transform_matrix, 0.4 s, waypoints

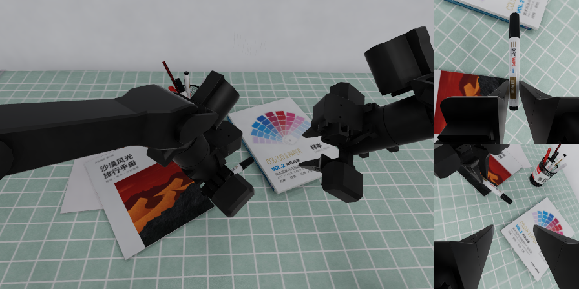R 274 -130 194, 42 47 -78, 90 -32 29, 57. L 275 32 107, 22 -31 -93, -80 -60 0, 12. Camera -25 69 543, 67 -9 -73, -9 -100 4
right matrix: 0.114 0.902 0.416 0.274 0.821 -0.321 0.471 -0.130 0.559 0.288 -0.778 0.194; gripper: 0.057
left matrix: 0.555 -0.801 0.222 0.275 -0.741 -0.598 -0.305 0.032 0.377 0.005 -0.926 0.107; gripper: 0.012

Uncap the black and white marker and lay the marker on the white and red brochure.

right matrix: -0.155 0.946 0.283 0.267 0.844 -0.022 0.536 -0.079 0.514 0.322 -0.795 0.166; gripper: 0.052
left matrix: 0.194 -0.978 0.076 0.280 -0.902 -0.208 -0.378 0.054 0.386 0.005 -0.923 0.117; gripper: 0.000
